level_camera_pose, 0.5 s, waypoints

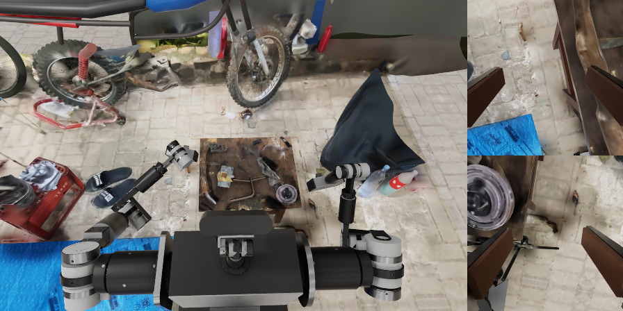R 420 1255 628, -6 97 24, 97 0 23, 56. L -228 1272 806, 7 93 37, 98 0 -18, 70. Camera 1388, 1 84 55, 100 -1 0
R605814407494597524597500523056 L443818452507593537598500482070

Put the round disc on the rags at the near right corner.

R610814406494597524597500523056
